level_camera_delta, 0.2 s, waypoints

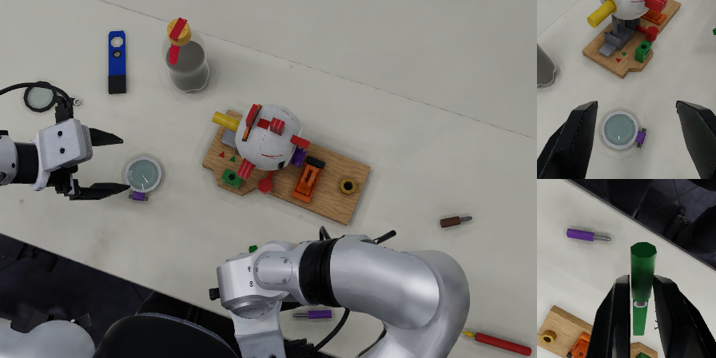R -7 842 57, 11 99 -9, -98 9 -18, 14. L -191 811 234, 80 58 15, 19 -1 -98, 56. Camera 941, 0 97 26, 100 0 0

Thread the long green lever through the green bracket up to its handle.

R497498501501503501486 L499501499499501500501
